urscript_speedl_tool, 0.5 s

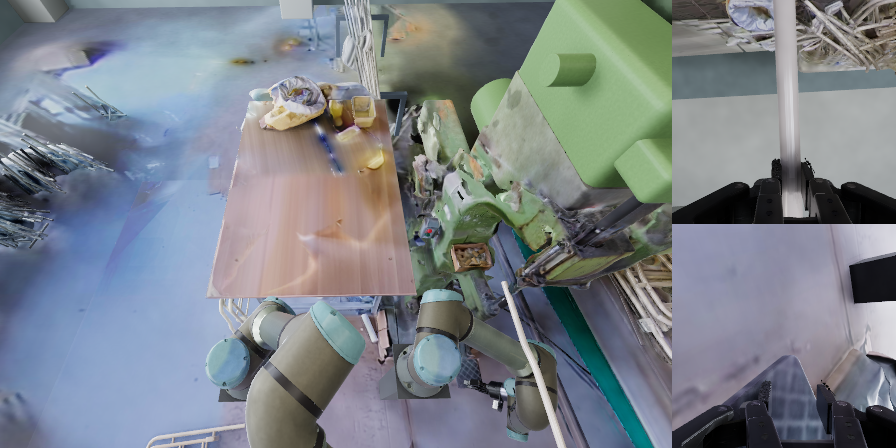R 662 1746 156, -66 71 25, -66 -70 26, 40. L 517 606 -123, 100 0 2, -2 -6 100, 18. Camera 1122, -1 84 54, 100 1 0

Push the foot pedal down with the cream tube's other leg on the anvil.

speedl(in_tool([-0.002, -0.007, 0.008, 0.00, 0.00, 0.00]), a=5) # right
rq_move(139) # right
speedl(in_tool([0.000, 0.000, 0.000, 0.00, 0.00, 0.00]), a=5) # left
rq_move(255) # left
